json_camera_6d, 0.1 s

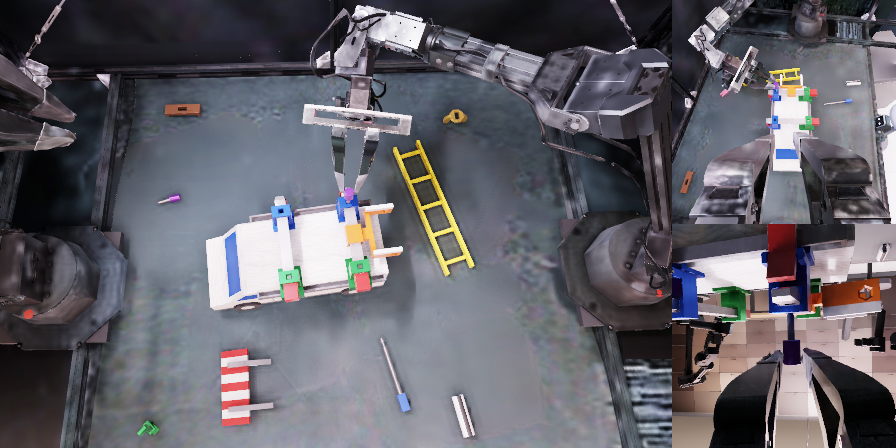R 20 -55 696, -10 98 18, 99 10 -3, 12. L -225 -82 397, 74 11 66, 16 93 -34, 15. Camera 822, 1 -34 -94
{"right": {"position": [0.020, -0.055, 0.696], "rotation": [0.046, -0.177, 0.983, 0.994, 0.102, -0.028], "gripper": 0.012}, "left": {"position": [-0.225, -0.082, 0.397], "rotation": [0.653, -0.357, -0.668, 0.164, 0.928, -0.336], "gripper": 0.015}}

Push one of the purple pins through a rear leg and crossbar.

{"right": {"position": [0.019, -0.052, 0.708], "rotation": [0.056, -0.178, 0.982, 0.994, 0.100, -0.038], "gripper": 0.000}, "left": {"position": [-0.225, -0.082, 0.397], "rotation": [0.652, -0.358, -0.668, 0.165, 0.927, -0.337], "gripper": 0.015}}
